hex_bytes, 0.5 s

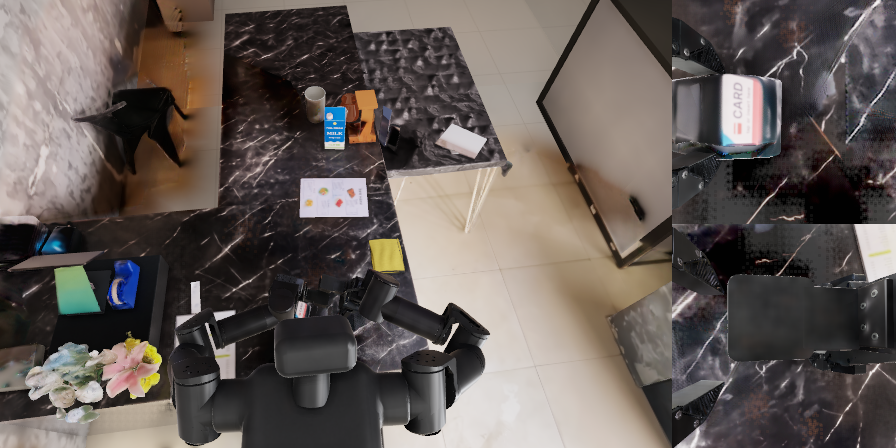R 11 1375 499, -38 92 8, 19 -1 98, 92. L -147 1450 513, -9 100 1, -17 -1 -98, 76. Camera 1499, 1 85 52, 100 -1 0

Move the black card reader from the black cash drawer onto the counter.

80F7D48128247D27C71A880F802856800800800A9C
